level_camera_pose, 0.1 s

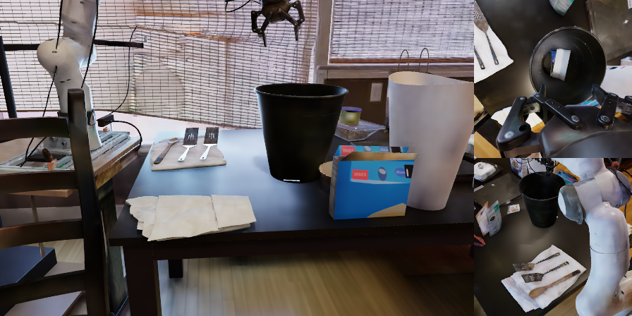R 130 28 1128, 20 98 1, 95 -19 -24, 88. Camera 430, 0 32 95, 100 0 0
R532507532520598501595481476088

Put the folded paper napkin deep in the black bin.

R530507532519598499595481475088
